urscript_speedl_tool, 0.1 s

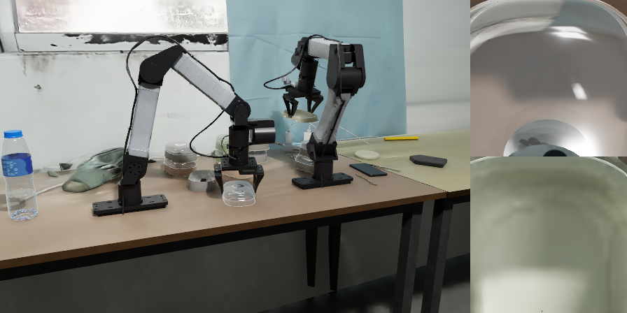R 234 219 1506, -10 96 24, 85 -4 52, 88. L 9 398 1183, -1 99 17, 100 -1 9, 94. Camera 429, 0 25 97, 100 0 0

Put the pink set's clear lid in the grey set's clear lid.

speedl(in_tool([0.000, 0.000, 0.000, 0.00, 0.00, 0.00]), a=5) # right
rq_move(38) # right
speedl(in_tool([0.003, -0.001, -0.004, 0.00, 0.00, 0.00]), a=5) # left
rq_move(22) # left
